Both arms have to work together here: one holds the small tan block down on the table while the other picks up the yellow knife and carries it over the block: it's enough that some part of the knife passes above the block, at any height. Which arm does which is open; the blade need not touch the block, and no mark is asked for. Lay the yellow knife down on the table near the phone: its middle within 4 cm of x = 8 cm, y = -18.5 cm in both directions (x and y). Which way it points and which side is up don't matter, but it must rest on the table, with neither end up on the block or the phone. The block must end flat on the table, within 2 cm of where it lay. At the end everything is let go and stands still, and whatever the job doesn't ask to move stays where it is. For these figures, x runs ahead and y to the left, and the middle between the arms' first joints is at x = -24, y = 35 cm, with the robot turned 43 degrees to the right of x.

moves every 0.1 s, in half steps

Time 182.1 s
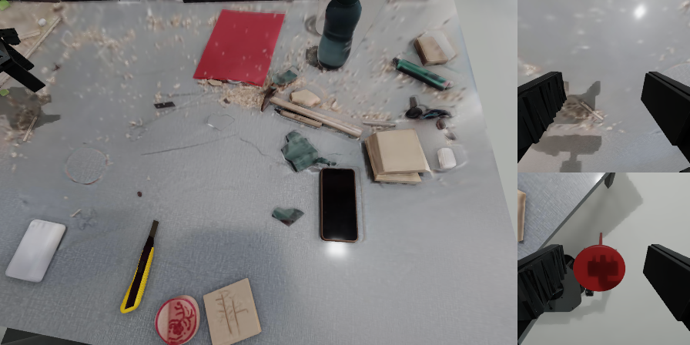C568 R499612185504600501565499424072e475594152 L358610356505600501564497423072e322595340

R500504503500496500500e498502499
R500512516506482500500e492506494
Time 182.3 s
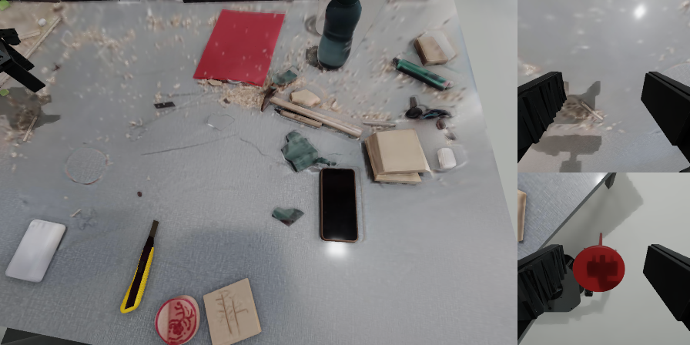C568 R500612187504600502568499427072e475595152 L358610356505600501564497423072e322595340

R500526531511466499500e484512484
R494538547515452497500e477518478
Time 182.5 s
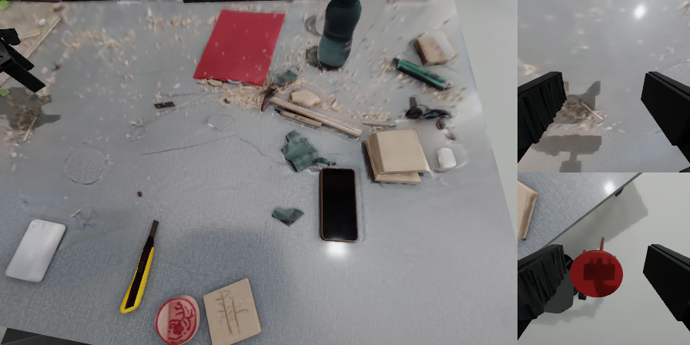C568 R500615191504600508579502438072e473596150 L358610356505600501564497423072e322595340

R484544560521444500500e471522473
R473548569528438500500e466522466
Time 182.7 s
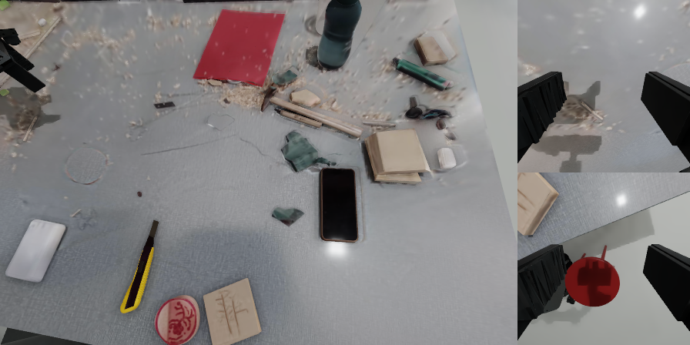C568 R498620198501598518591506459072e470598147 L358610356505600501564497423072e322595340

R460548576533436499500e460524461
R447544581538438501500e457522458
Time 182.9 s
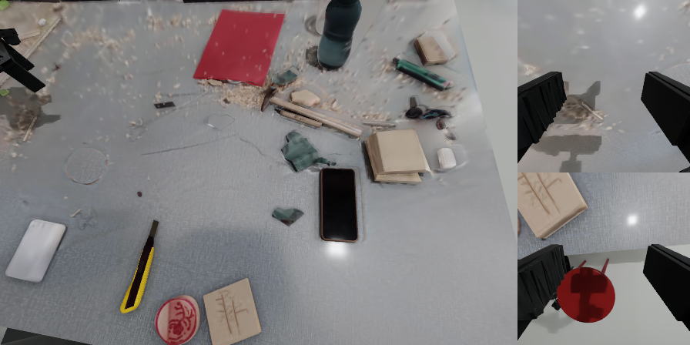C568 R494625208496595532598510484072e466601142 L358610356505600501564497423072e322595340

R439534579543444502500e455520457
R439520576545454499500e455518457
